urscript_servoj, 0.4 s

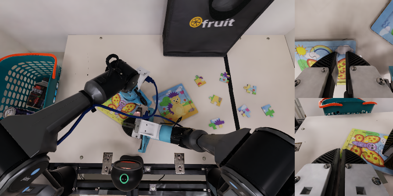R joints 41 113 -24 -37 -62 4, 194 63 21, 20 90 -38, 98 -21 1, 4. L joints -41 115 -83 0 63 -8, 297 39 18, 1 0 -100, -52 -85 0, 17. Camera 143 -26 585, 28 1 -96, 1 -100 -1
servoj([0.7146, 1.9661, -0.4231, -0.6457, -1.0809, 0.0669]) # right
rq_move(244) # right
servoj([-0.7232, 2.0075, -1.4550, 0.0024, 1.1016, -0.1378]) # left
rq_move(209) # left

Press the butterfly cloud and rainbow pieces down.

servoj([0.7119, 1.8662, -0.4039, -0.6517, -1.0226, 0.1202]) # right
rq_move(245) # right
servoj([-0.7010, 1.9261, -1.4181, 0.0138, 1.0966, -0.1137]) # left
rq_move(246) # left
